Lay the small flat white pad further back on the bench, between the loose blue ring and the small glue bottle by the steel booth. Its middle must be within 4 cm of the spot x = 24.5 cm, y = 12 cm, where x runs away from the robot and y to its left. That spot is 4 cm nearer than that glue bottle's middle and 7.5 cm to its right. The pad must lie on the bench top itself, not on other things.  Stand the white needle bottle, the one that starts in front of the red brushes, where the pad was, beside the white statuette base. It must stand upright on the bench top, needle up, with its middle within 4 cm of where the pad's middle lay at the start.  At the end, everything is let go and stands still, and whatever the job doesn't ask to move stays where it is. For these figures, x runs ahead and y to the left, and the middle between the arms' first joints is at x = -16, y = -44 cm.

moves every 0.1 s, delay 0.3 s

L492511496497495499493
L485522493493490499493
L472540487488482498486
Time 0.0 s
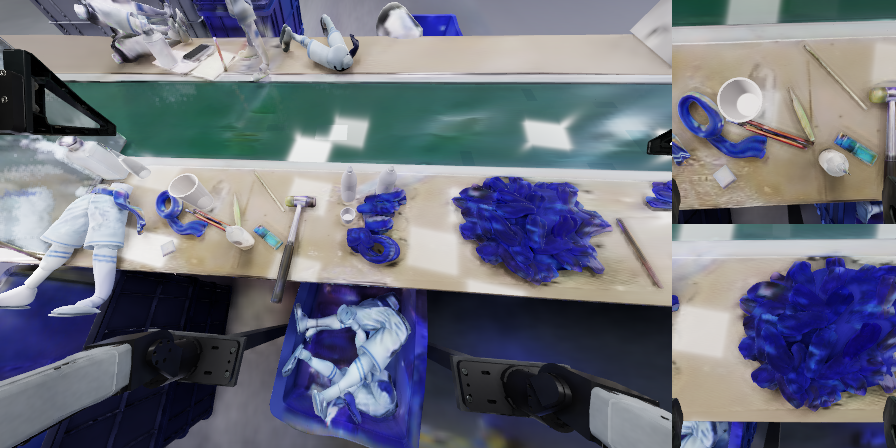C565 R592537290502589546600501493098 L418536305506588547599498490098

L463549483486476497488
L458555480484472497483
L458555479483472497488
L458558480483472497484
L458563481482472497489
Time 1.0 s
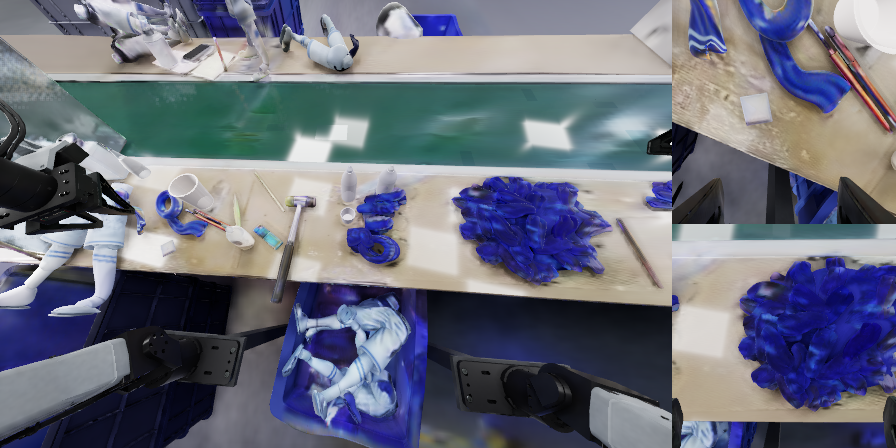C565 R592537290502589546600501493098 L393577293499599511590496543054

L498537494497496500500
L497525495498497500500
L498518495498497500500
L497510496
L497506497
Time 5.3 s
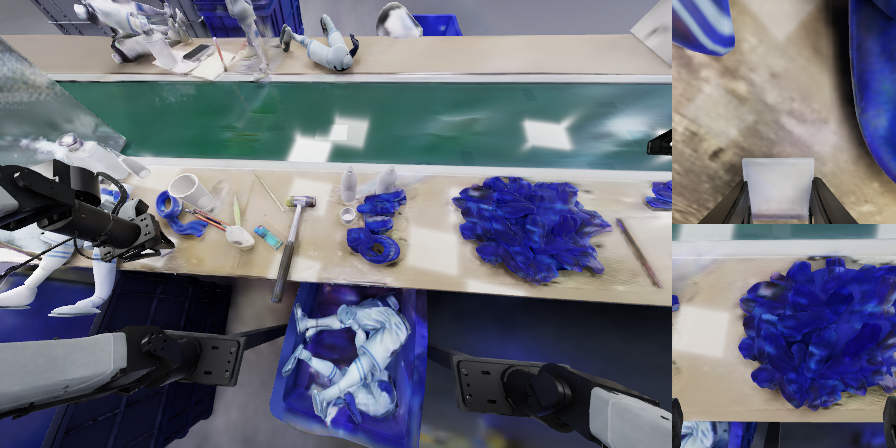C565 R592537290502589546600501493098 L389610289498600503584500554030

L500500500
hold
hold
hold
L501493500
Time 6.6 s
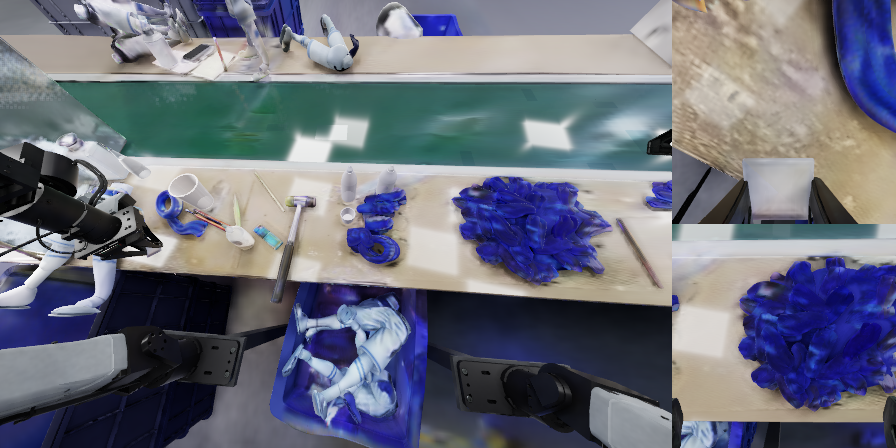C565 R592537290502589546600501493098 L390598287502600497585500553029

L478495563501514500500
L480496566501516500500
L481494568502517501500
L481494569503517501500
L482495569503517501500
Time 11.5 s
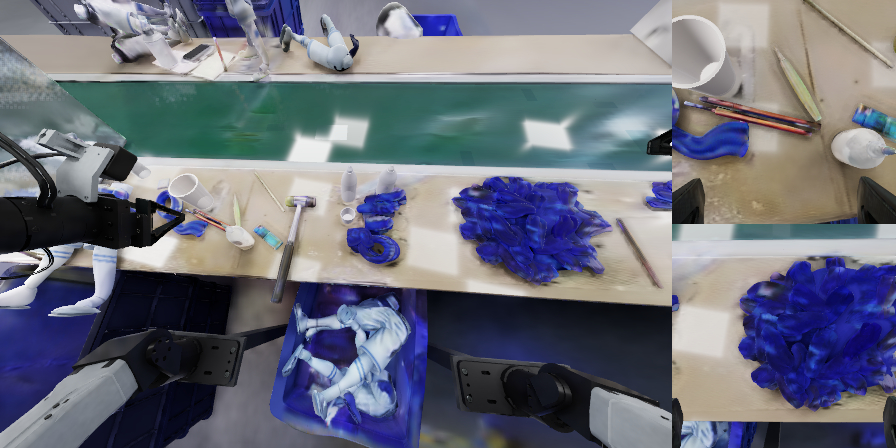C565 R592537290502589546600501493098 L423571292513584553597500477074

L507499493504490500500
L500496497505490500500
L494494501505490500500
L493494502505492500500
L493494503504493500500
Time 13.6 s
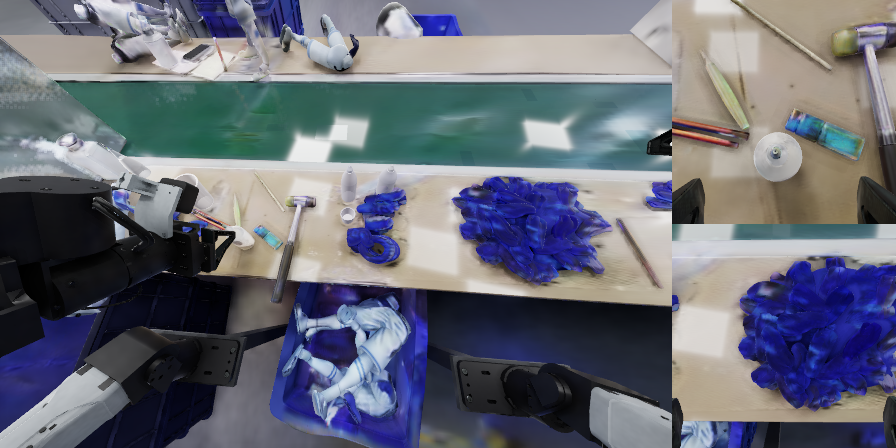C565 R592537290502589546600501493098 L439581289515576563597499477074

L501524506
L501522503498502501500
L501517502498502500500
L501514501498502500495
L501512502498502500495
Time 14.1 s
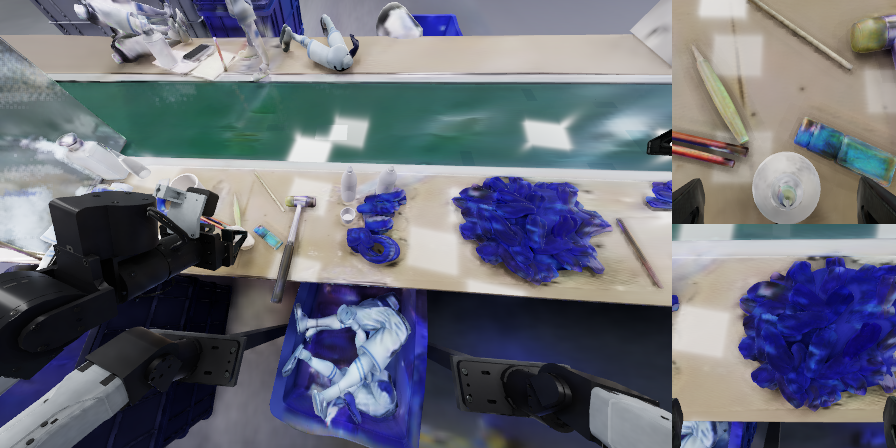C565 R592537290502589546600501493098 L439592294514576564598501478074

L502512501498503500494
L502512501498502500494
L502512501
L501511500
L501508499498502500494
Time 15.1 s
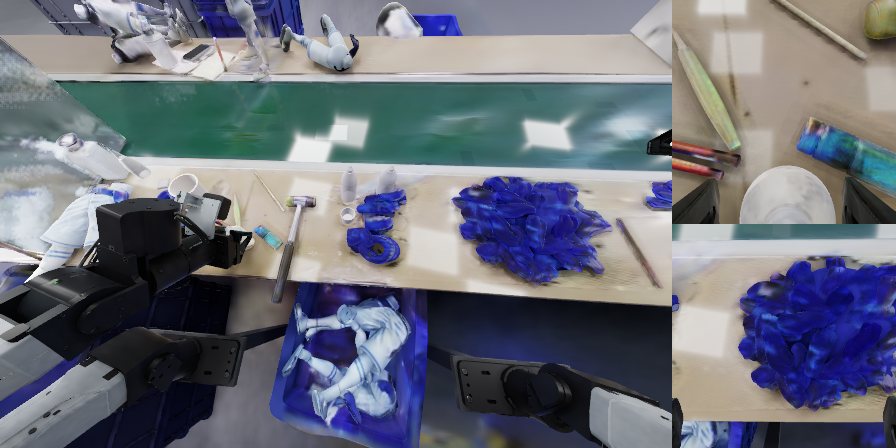C565 R592537290502589546600501493098 L439599295514576563597501478059

L501501500499502500494
L501501500499501500494
L501501500500501500494
L501499500500500499494
L500499500500500499494
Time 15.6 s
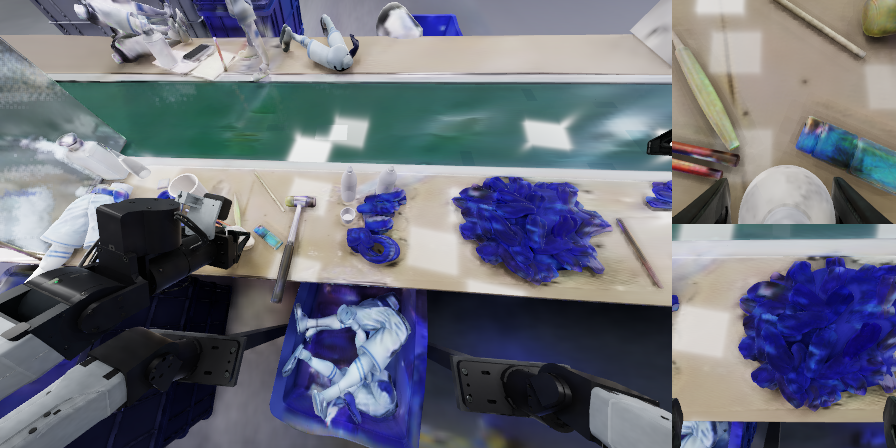C565 R592537290502589546600501493098 L439599295514577563597501477048

L500499500500500500494
L500499500501500500494
L500499500501500500494
L500500500500500500494
L500501500500500500494
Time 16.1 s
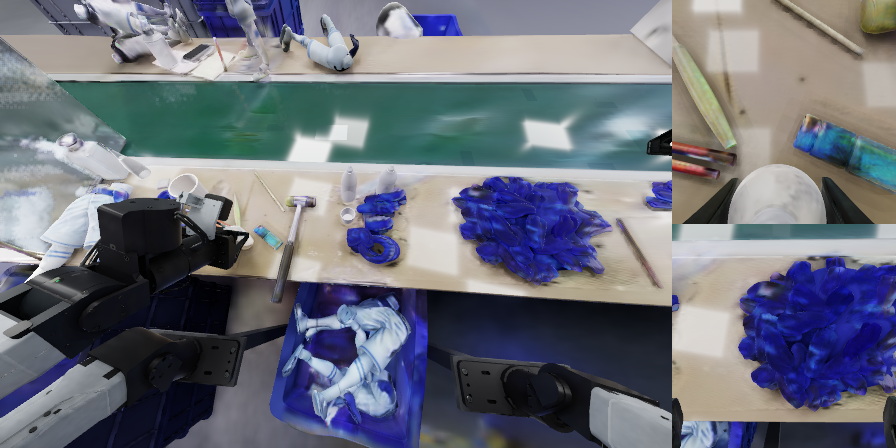C565 R592537290502589546600501493098 L440599295515577562597500476038

L499501500500500500507
hold
hold
hold
hold
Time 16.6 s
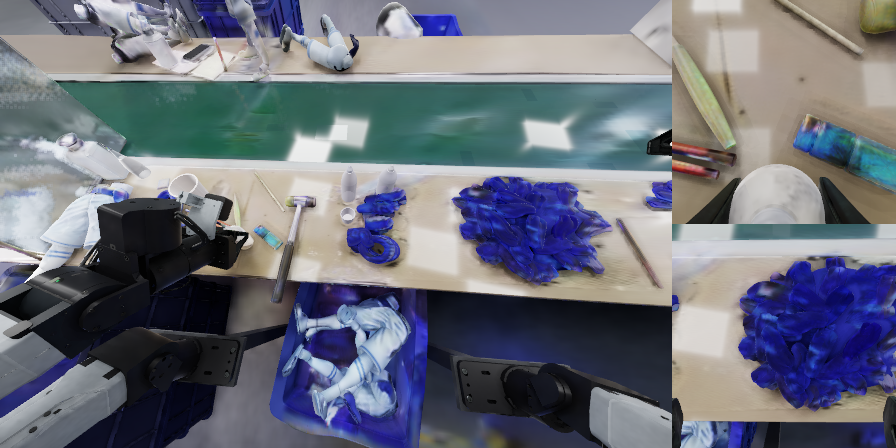C565 R592537290502589546600501493098 L440599295515577562597500476037

hold
L500493500
L500486499
L498471500
L497455503501498500500
L478451508505491499500
L458455509507485499500
L441472503505480499500
L438480501504481500500
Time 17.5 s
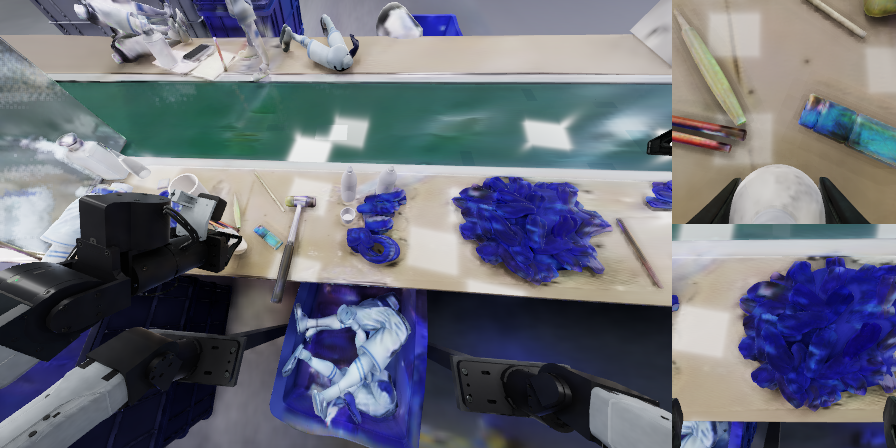C565 R592537290502589546600501493098 L437594292513581558598501478037

L439484500504483500500
L439485500504484500500
L440487501503485501500
L439490503503485501500
L455502505504490501500
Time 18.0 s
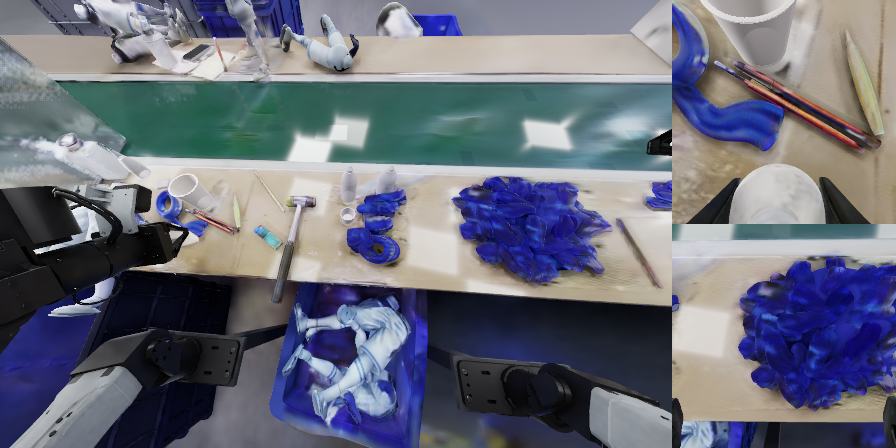C565 R592537290502589546600501493098 L409588291491578561599501514037

L472514506504495501500
L491521504
L501528499
L503520500
L502513501
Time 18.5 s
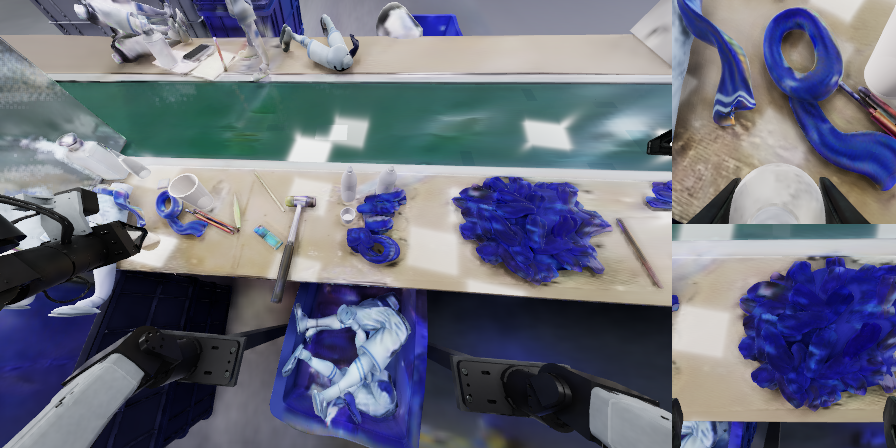C565 R592537290502589546600501493098 L388591291476576561594502534037

L502507501
L501504502
L502502501
L502502501
L502501501
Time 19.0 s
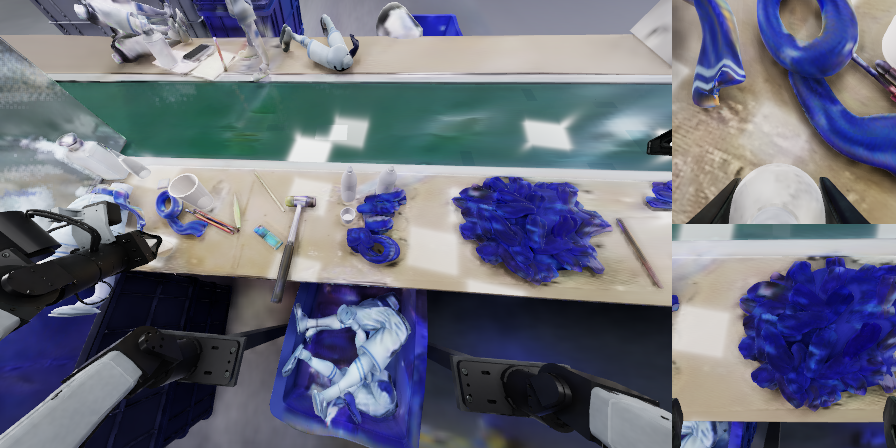C565 R592537290502589546600501493098 L388599291478577560594501534037

L502502501
L502501500
L502501500
L502501501
L502501501
L501500501500501499528
L501500501500501500528
L500499500500500500515
hold
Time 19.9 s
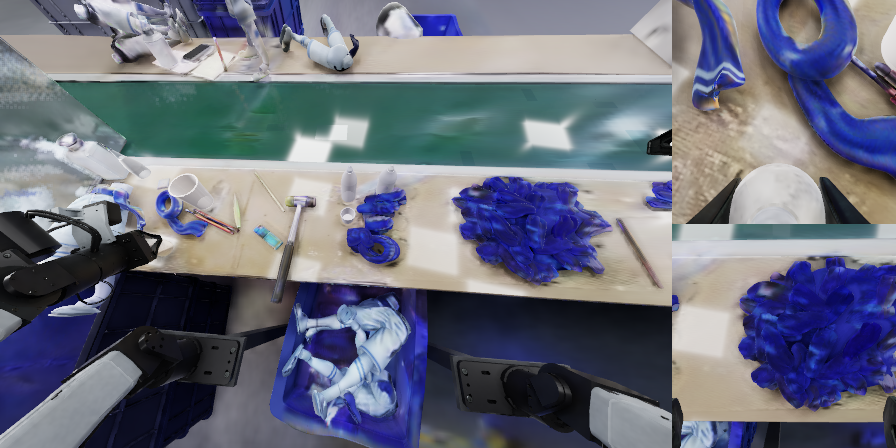C565 R592537290502589546600501493098 L388599291478577560594501533043

hold
hold
L502481494
L504463488
L500440490504500504500
L495428495507500506500
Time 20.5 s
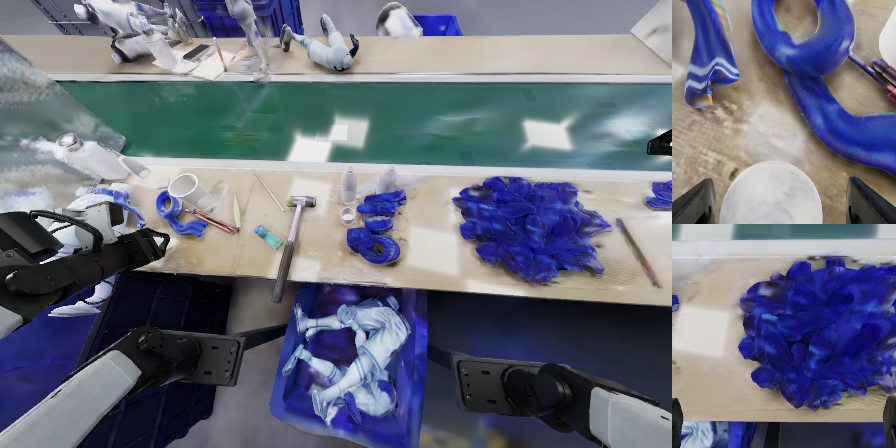C565 R592537290502589546600501493098 L389601290480579559594499533064

L497430492506501505506
L499433491505501504506
L499453496505502504500
L498471502505502504500
L499486502503501503500
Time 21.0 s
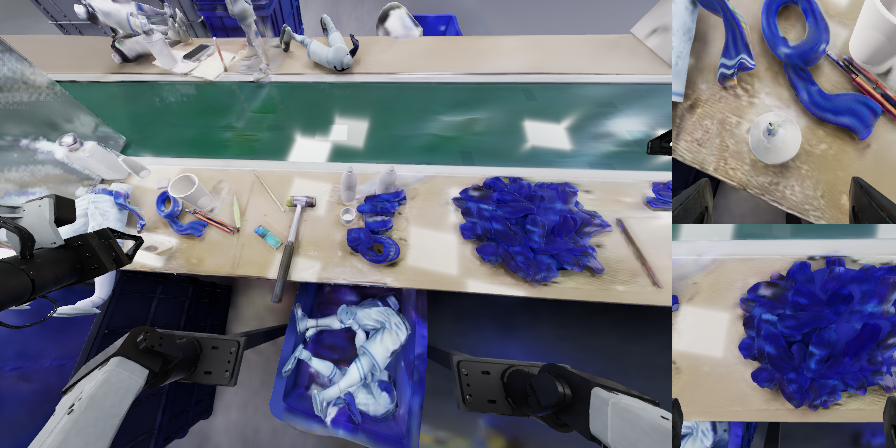C565 R592537290502589546600501493098 L392581282480580557594499534068

L499489502
L498489502
L498490502
L498491502
L499493501
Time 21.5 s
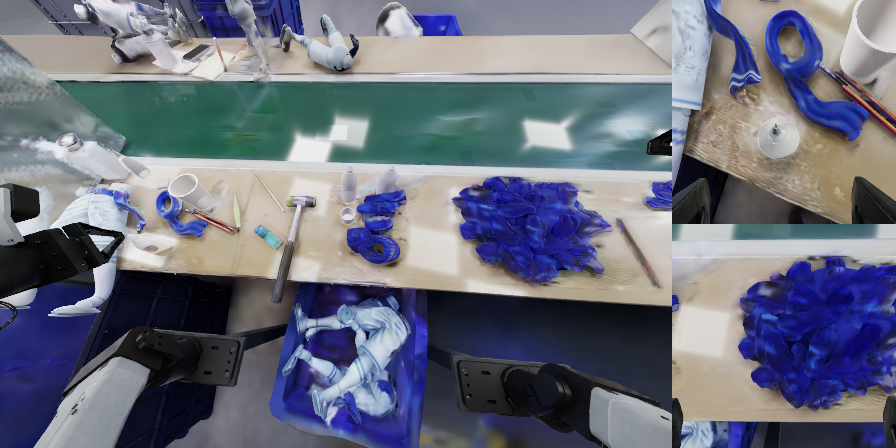C565 R592537290502589546600501493098 L392574281479578560594500533069

L500496500
L500499500
hold
hold
hold
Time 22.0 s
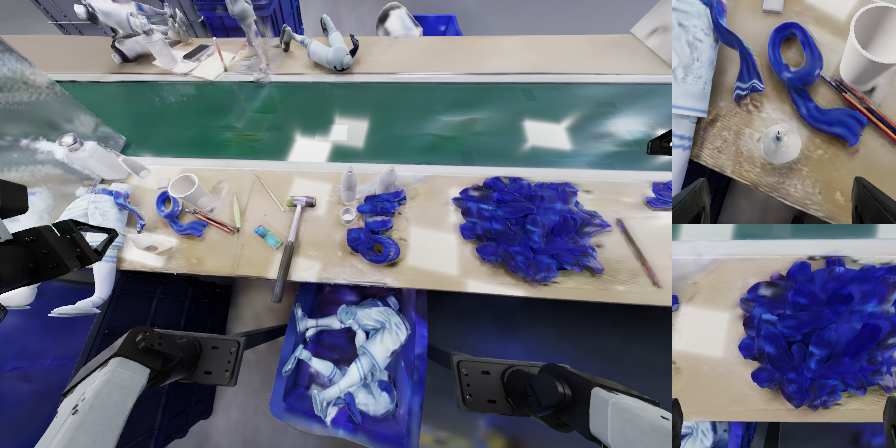C565 R592537290502589546600501493098 L391572282478576561594501533069

hold
hold
hold
hold
hold
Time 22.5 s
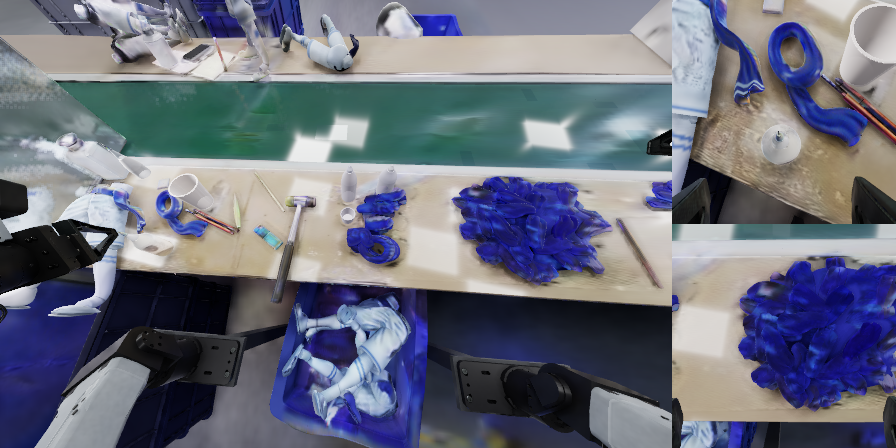C565 R592537290502589546600501493098 L391571282478576561594501533069

hold
hold
hold
hold
hold
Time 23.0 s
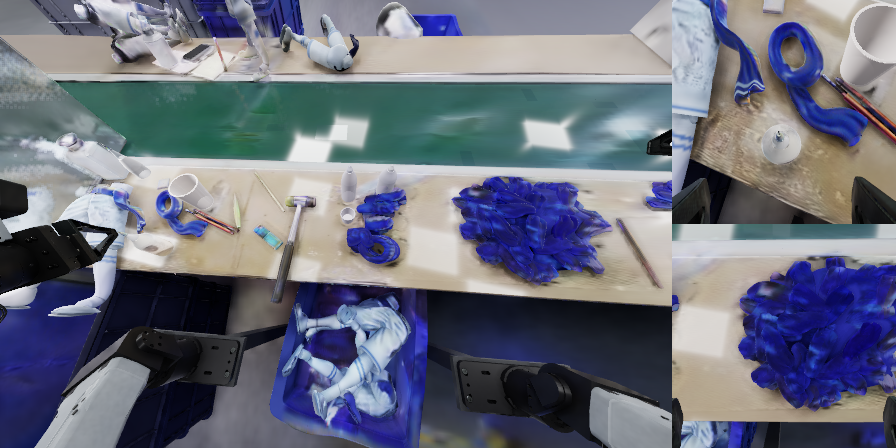C565 R592537290502589546600501493098 L391571282478576561594501533069

done
